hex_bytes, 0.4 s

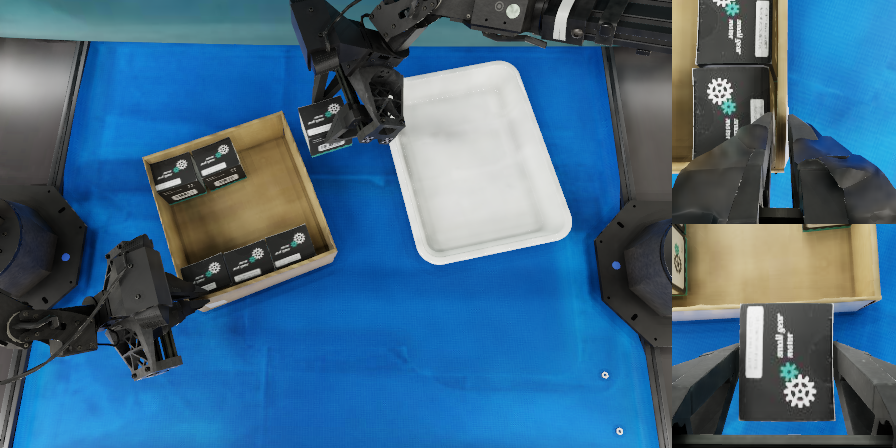R -15 551 302, -54 82 -20, -31 3 95, 47. L -176 609 81, 61 76 22, 33 1 -94, 6. Camera 687, -1 96 28, 100 1 0

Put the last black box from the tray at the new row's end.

A5F795A068367FC7B260E800800800800800800F97
